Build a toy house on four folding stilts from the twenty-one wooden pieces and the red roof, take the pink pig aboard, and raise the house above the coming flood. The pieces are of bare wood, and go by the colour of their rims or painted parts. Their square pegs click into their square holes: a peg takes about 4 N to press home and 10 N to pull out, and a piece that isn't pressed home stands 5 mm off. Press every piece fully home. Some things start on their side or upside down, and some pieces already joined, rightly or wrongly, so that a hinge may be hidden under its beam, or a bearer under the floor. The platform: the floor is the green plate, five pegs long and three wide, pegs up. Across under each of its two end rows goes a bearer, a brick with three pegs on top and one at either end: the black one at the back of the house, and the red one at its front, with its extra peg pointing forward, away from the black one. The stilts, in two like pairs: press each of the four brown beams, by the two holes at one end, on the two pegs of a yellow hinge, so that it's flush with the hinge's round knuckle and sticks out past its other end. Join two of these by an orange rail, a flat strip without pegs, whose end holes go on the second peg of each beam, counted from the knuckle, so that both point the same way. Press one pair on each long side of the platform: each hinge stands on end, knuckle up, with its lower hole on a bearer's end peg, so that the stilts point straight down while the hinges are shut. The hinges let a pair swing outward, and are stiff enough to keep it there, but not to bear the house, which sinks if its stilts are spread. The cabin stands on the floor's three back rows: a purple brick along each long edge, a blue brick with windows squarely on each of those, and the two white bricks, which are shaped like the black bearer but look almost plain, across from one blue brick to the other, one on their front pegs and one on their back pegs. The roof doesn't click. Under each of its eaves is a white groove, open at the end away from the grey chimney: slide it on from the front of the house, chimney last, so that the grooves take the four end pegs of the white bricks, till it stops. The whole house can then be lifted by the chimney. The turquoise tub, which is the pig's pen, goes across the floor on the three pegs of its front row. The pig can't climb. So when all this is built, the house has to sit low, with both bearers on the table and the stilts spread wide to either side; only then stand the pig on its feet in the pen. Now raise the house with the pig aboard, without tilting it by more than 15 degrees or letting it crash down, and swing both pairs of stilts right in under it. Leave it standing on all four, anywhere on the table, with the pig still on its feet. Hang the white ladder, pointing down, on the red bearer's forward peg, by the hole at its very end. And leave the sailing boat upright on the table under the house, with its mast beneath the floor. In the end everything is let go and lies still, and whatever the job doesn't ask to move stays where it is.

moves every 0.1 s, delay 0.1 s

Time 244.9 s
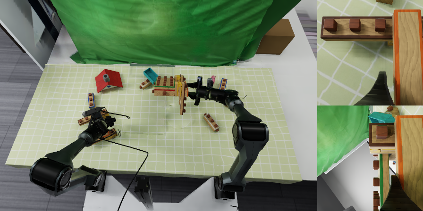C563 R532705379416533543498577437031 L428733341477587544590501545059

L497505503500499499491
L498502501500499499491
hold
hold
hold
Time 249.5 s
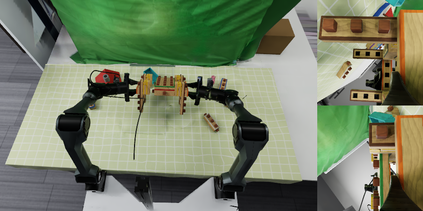C563 R532705379416533543498577437031 L480706383588533534504424564031

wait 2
L503501499500499499490
L507502498501499498490
L507502498
L505504498
L501506499
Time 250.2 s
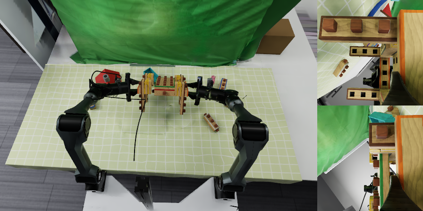C563 R532705379416533543498577437031 L482705383589530534501423564031

L499506499
L499506500
L499506500
L499506500
L499504500
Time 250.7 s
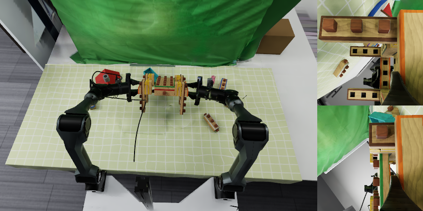C563 R532705379416533543498577437031 L482705382589530534501423564031

L499502500
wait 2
L500502500
L500503500
L499502500
hold
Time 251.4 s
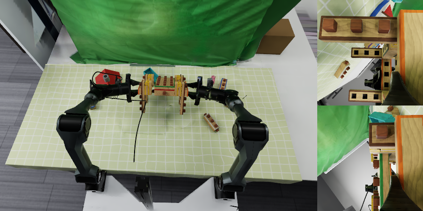C563 R532705379416533543498577437031 L482706382589531535502423564031

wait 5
L501502500
L502503501
L502503500
L503503500
L503503500
L503503500
L503503500
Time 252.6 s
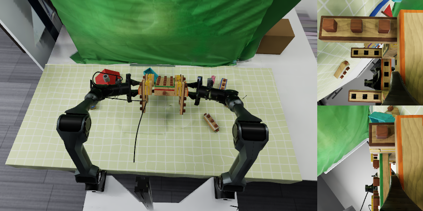C563 R532705379416533543498577437031 L482706382589531535502423563031

L504503500
L506502500
L507501500
L505501500
L504501500
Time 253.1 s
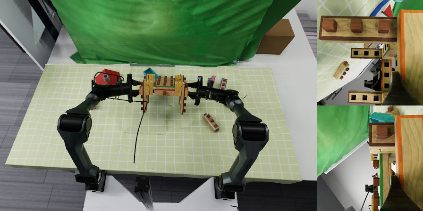C563 R533705379416533543498577437031 L483706382588531535501423564031

L503501499
L503501499
L503501499
L503501499
L503501499
L501500500
hold
R487497492500495502490 L516497491499506497490
R475494484500491504490 L531493483499510495490
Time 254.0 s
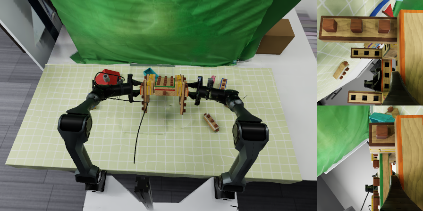C563 R533705379416533543498577437031 L484707382588531535501423564031

R467491477499487505490 L539489476499514493490
R457488470499484507490 L545485468499517492490
R455487468499483508490 L544484466499518492490
R452486466499482508490 L546483463499519492490
R453486466500482508490 L546483463499518492490
R453486466499482508490 L545483464500518492490
R468491478500488505490 L530489476500512495490
R484495490500494503490 L514494489500506498490
R491497495501497501490 L507497494500503499490
R498499500501499500490 L501499499500501500490
R497498499 L502498499
R496498498 L503498498
R496498498 L503498498
R496498498 L503498498
R496498498 L503498498
R496498498 L503498498
R496498499 L503498498
R496499498 L502498498
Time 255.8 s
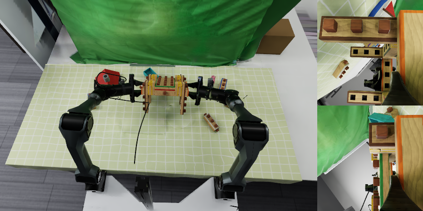C563 R533705379416533543498577437031 L486707383589530534501423564031

R496499498 L502499498
R497500498 L502499497
R497500498 L502499498
R498500498501498499490 L501500498500502501490
R499500499501497498490 L499499498501502502490
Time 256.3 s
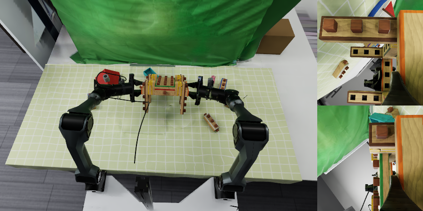C563 R533705379416533543498577437031 L486707383589530534501423564031

R501499498503495494490 L496499498503505506490
R502499498505493490490 L494499498505507509490
R504500497507490486490 L492499497507509513490
R505502495509488482490 L490499497509510516490
R506506494511487478490 L488500498511511518490
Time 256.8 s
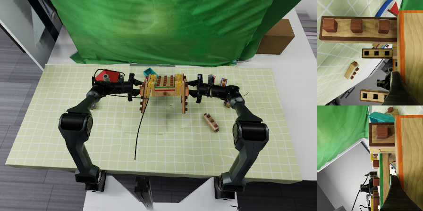C563 R534703380416539539508579440031 L484707382588539528516421559031

R506510493511486476490 L486499499512511520490
R506512493513486473490 L485500499513510522490
R506514494514486471490 L484501500514510524490
R505515494515486470490 L485501499516509525490
R505515496517487469490 L485501500517508526490
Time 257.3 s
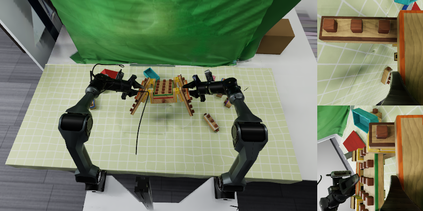C563 R534706377425560529544577454031 L479711379577561518551424540031

R505515497518488469490 L487501500518507526490
R504515498519489469490 L488502501519506526490
R503515499520491470490 L490502501520505525490
R502517499520492471490 L491504499519503524490
R502519499519494473490 L492506498519502522490
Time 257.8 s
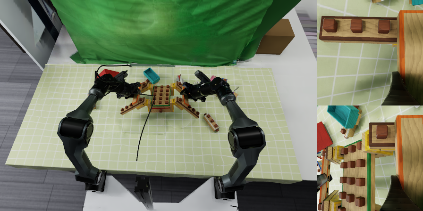C563 R533712372448580528577559476031 L475716375553582521582444514031

R501519499519495474490 L494506498519501520490
R500516502520496478490 L495504500519500516490
R500514504520497482490 L496502502519499513490
R499512507520498487490 L496501505519498509490
R499510509520499491490 L496500506519497505490
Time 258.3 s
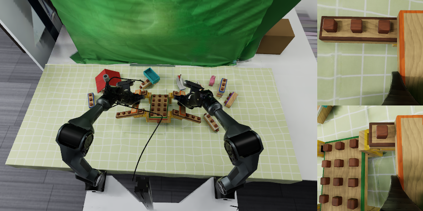C563 R531722364472590534594533488031 L473725368530590531595468501031

R499506512519499496490 L496499508518497501490
R499504513518499500490 L496497510517497498490
R499501514516499501490 L496495511514497497490
R499501514514499502490 L496495511512497497490
R499501515511499502490 L497497511509497498490
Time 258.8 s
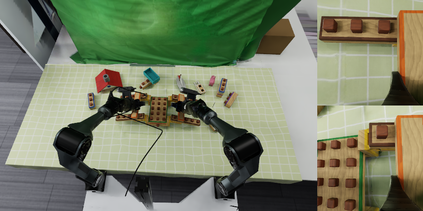C563 R530727362479587544596527493031 L472728366526587543596473496031

R499503515510499502490 L497499511508497498490
R499504515509499502490 L497500511507497497490
R499505514508499503490 L497502511506497497490
R499505514507499503490 L496502510506497498490
R499505514507499503490 L496503510505497498490
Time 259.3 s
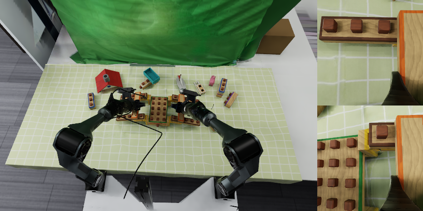C563 R530728362480586547596526494031 L472729366527585546596472495031

R499505514507499502490 L496502510505497498490
R499504513507499502490 L496502509505497498490
R498504513506499502490 L496502509504497498490
R498504512506499503490 L496502509504497498490
R499504512506499503490 L496502509504497498490
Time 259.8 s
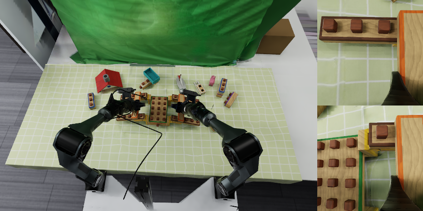C563 R530728363479585548596527494031 L472729366527584547596472495031

R498502511506499502490 L496501508503497498490
R499502510505499502490 L497500507502498499490
R499501508504499502490 L498500505
R499501507503499502490 L499500503
R499500506503499502490 L499499502
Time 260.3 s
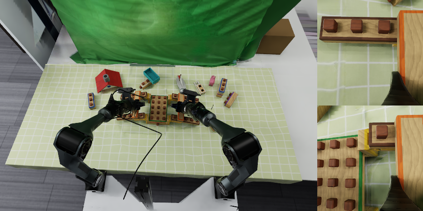C563 R530729364478584550596528495031 L472730368527583549596471495031

R498500505 L499499502
R498500504
R498500504
R498500504
R499500503
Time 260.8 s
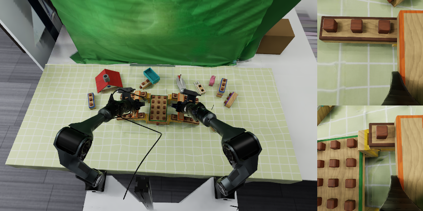C563 R530729365477583551596529496031 L472730368527583549596471496031

R499500502
R499500502
hold
hold
R500500501500500500515 L500500500500500500515
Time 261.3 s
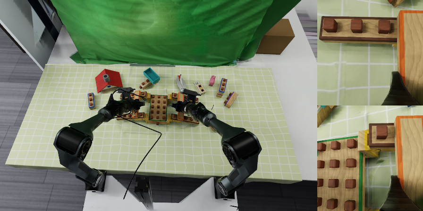C563 R530729365477582552596529496031 L472730368527583549596471496031

R500500501500500499515 L500500500500500500515
R500500500500500499512 L500500500500500500512
R502499498
R507485493 L496484494
R512472487 L492471488
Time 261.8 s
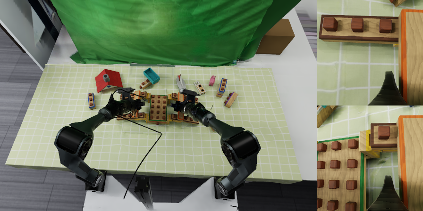C563 R529730365476582552595530496044 L472730368527583549595470497045

R498458498503494500500 L480452490505500501500
R482452513507489503500 L470440495510498501500
R466456529511483504508 L460437496514497503500
R457461537514479504508 L454438495516497505500
R453480541515477501511 L447445488515497509500
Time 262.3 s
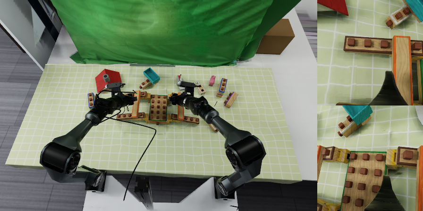C563 R522713371466575557594532513050 L462710368526576560595468499045

R452495543516476499508 L443452481514496511500
R457506546518477497511 L441461472512495513500
R461511548520479497508 L440466467511494514500
R468512550522483495511 L442481458507493516500
R473511551523486494507 L445493451503492517500
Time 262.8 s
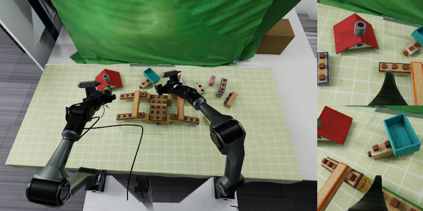C563 R503714390448563558584523549067 L439689361512562577598479502045

R480507547522490494509 L458522449495494514500
R486503543521493494507 L469544450489495511500
R489504533515496496500 L480553456486497508500
R490506526509498498500 L486552460486498506500
R494503514504499500500 L490540467489500505500
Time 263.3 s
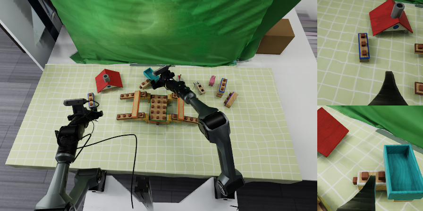C563 R496720408446551567578500563078 L423699344496568574599492512045

R497499506 L493532473491500504500
R498496501 L496520482494501504500
R498493501 L499511489496501502500
R498493501 L499506493497501502500
R498494500 L499504494498501502500
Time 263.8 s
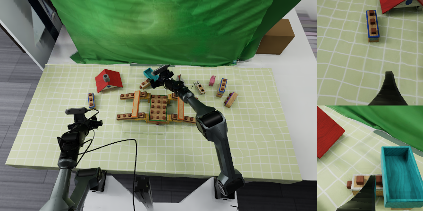C563 R495722411446550568578498563078 L421708337493573568599497513045

R499496499 L499504494
R499498499 L499504494
R499498499 L499504495
R500498500 L499503497
R500498500 L499501498
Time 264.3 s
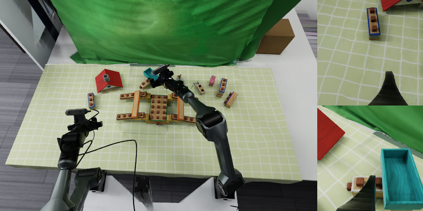C563 R495722411446549568578498563078 L421709336493574567599498513045

R500498500
hold
hold
hold
hold
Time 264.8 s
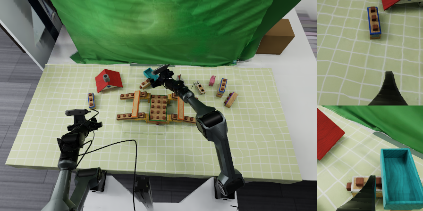C563 R495722411446549568578498563078 L421709336492574567599499513045

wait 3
R496504505
R492510510
R491515510
R492521508
R493522505
R492519505
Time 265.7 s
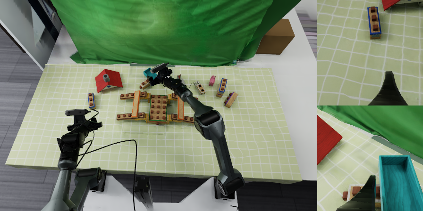C563 R493723415446548569578499562078 L421709336492574567599499513045

R490518505
R489519506
R490519504
R491518503
R494514500499499499492
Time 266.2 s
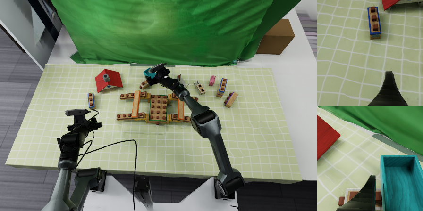C563 R490727418445548568578499563078 L421709336492574567599499513045

R496510499499499500492
R497509498
R497508498
R498508499
R498509499
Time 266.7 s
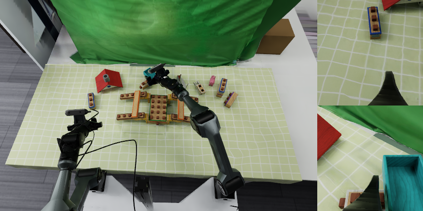C563 R489728418444548568577500563071 L421709336492574567599499513045

R499507499499500499460
R499505499499500499460
R499501499500500499460
R499501499500500500460
R499501499500500500460
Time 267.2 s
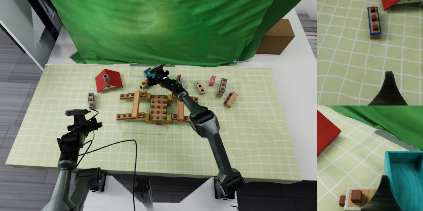C563 R489730418445549567577499564052 L421709336492574567599499513045

R500501500500500500460
hold
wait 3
R500486501
R500472502501500499490
R509464501512498486490
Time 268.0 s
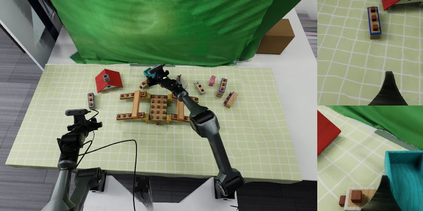C563 R489730418445550567577500564052 L421709336492574567599499513045

R519457501524495473490
R520455500531492468490
R518457499533492470490
R511453490539486466490
R506447481546479459490
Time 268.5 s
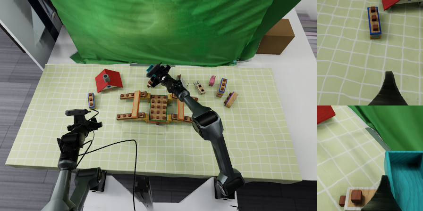C563 R495720416456549575562456565052 L421709336492574567599499513045

R497445472548474459490 L511491511499500494500
R488444465546471463490 L521482521497500489500
R480450454543468469490 L538470534496501482500
R475457444540466471490 L551466542494501476500
R472467433538463473490 L561467542491502474505
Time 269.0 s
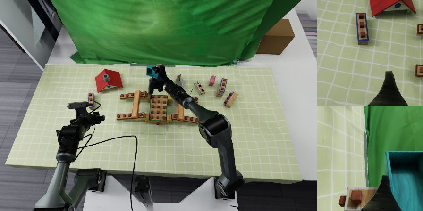C563 R493706403447532579500407538052 L428702342502576565599488511045

R471474425536461475490 L567469539489502474505
R475482419532460478490 L572474533487503476500
R479489416528460481490 L576475528486504477500
R486494422523464485490 L572480521486504480500
R490498429519468488490 L568483515486504482500
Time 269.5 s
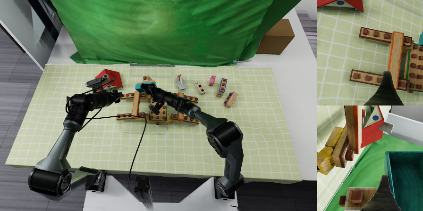C563 R482702373421528554459410486052 L456690357530581551591460511049

R495498443514475491490 L552496511489503487500
R498498454510480494490 L538506510492502492500
R499495472507488497490 L522508507495501495500
R500493485504493500490 L512504505498500497500
R500491492503496501490 L507499504
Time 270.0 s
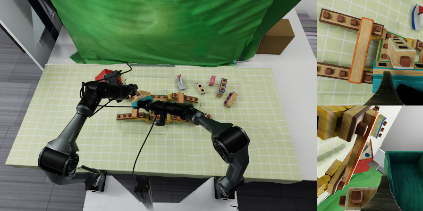C563 R480704355412533533455419462052 L472690360541582539586450514049

R500491495502497502490 L506498503
R500491496502498502490 L505498504
R501491496 L505498504
R501493497 L504498504
R501496499 L503498503
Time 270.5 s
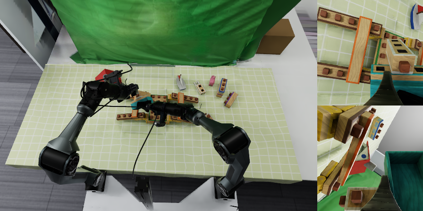C563 R480703353411532532457419460052 L473689360542582539585449514049

L502499502
hold
hold
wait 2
L502507504500500500510
L505514508500499500510
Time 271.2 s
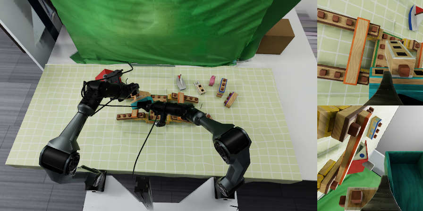C563 R480702353410531532458419459052 L474689361543581539585449514052

L508519510500499500505
L509522509
L508523507
L507522506
L506519505
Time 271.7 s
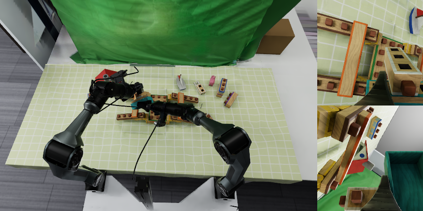C563 R480702353410531532458419459052 L477695365543581541584448514059

L505515504
L502511501499500500492
L500507499499500500492
L499505497
L499505497
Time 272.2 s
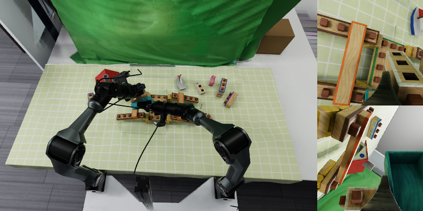C563 R480702353410531532458419459052 L479699367543580541584447514051

L498505497
L498505497
L499504498499501501460
L499502499500501501460
L499500499500501501464
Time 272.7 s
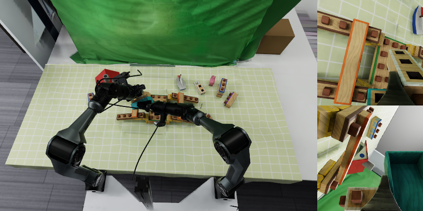C563 R480702353410531532458419459052 L479700367543581540584448515034

L500500499500501500469
L500500499500501500469
L500500499500501501469
L500500499
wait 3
R497510487498496497490 L491487516508496500490
R494520474497491495490 L482474533516493500490
R494525468496490494490 L478465540520491500490
R494530464495489494490 L474457548524489499490
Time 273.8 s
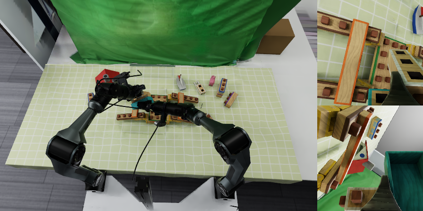C563 R480702353410531531458419459052 L479700367543581540584448514031

R493531458496486493490 L472454550525488498490
R491530454497484493490 L470451553526487498490
R491533451496484493490 L466445557529485498490
R494528466496489494490 L476453540522489497490
R498519481496494496490 L485468522515494498490
